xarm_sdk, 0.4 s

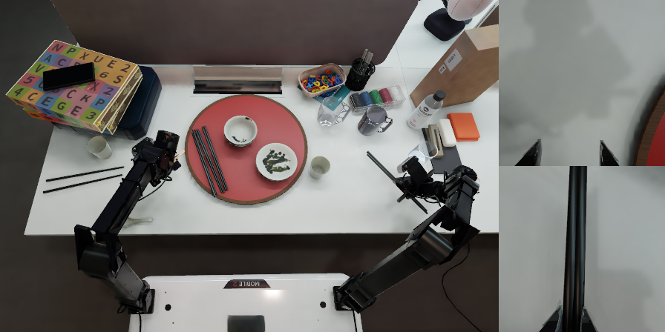R 354 -513 68, 52 38 -77, 59 -80 0, 12. L 382 262 108, 29 24 -93, 67 -74 2, 35. Camera 3 1 1024, 39 -2 -92, -2 -100 1
right.set_servo_cartesian([354.3, -512.9, 68.1, 179.8, -39.8, 36.6])
right.set_gripper_position(112)
left.set_servo_cartesian([382.4, 261.8, 107.9, 179.0, -22.2, 42.5])
left.set_gripper_position(335)

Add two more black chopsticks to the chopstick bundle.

right.set_servo_cartesian([369.2, -453.0, 80.5, 179.7, -39.7, 34.3])
right.set_gripper_position(0)
left.set_servo_cartesian([371.7, 324.5, 95.1, 178.0, -20.2, 56.3])
left.set_gripper_position(456)
